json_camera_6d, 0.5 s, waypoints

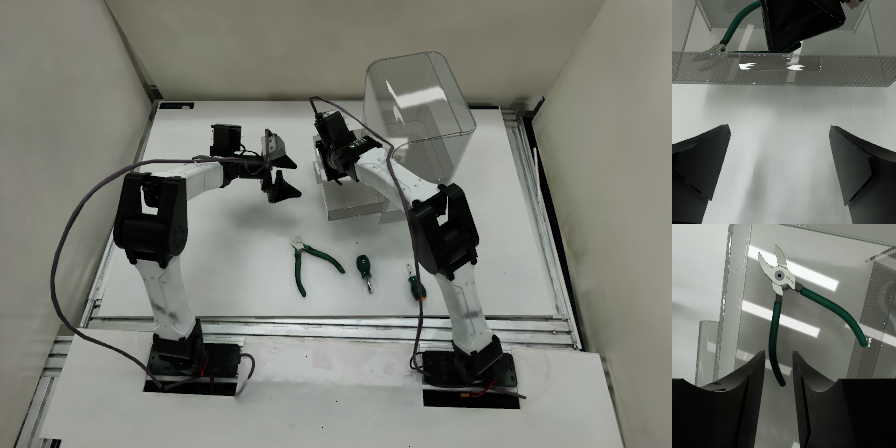R -2 -142 1009, -19 -18 97, 94 -31 12, 23. L -108 -120 993, 94 0 35, 19 85 -49, 87. Camera 913, -1 -47 -88
{"right": {"position": [-0.002, -0.142, 1.009], "rotation": [-0.279, -0.933, -0.228, 0.942, -0.313, 0.125], "gripper": 0.023}, "left": {"position": [-0.108, -0.120, 0.993], "rotation": [0.296, -0.522, -0.800, 0.186, 0.853, -0.488], "gripper": 0.087}}

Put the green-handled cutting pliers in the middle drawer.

{"right": {"position": [0.032, -0.094, 0.910], "rotation": [-0.295, -0.908, -0.296, 0.921, -0.353, 0.164], "gripper": 0.023}, "left": {"position": [-0.108, -0.120, 0.993], "rotation": [0.296, -0.522, -0.800, 0.185, 0.853, -0.488], "gripper": 0.088}}
